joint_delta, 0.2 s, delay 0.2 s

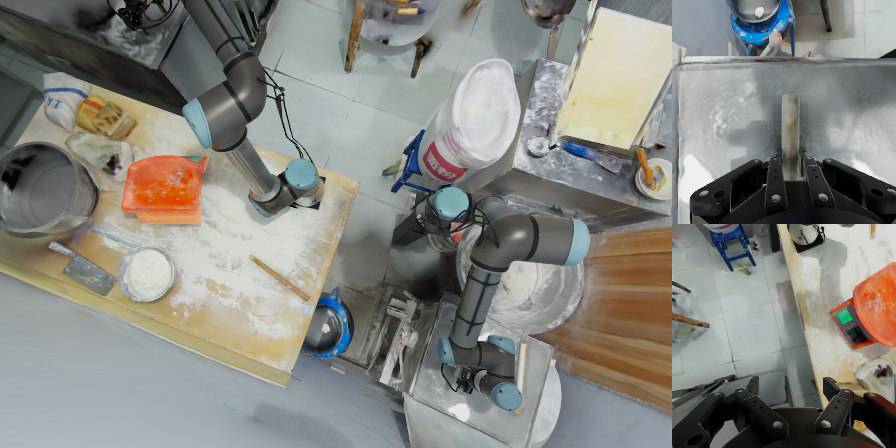R joints -44 -71 52 -70 -90 -21, -326 -801 439, 0 0 -100, 92 -39 0, 88. L joints 96 -67 103 -125 -91 -73, 565 458 74, 0 -1 -100, -98 19 0, 24. Camera 350 -71 1379, -16 -3 -99, -20 98 0

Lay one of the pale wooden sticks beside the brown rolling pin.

L500484485530500500476
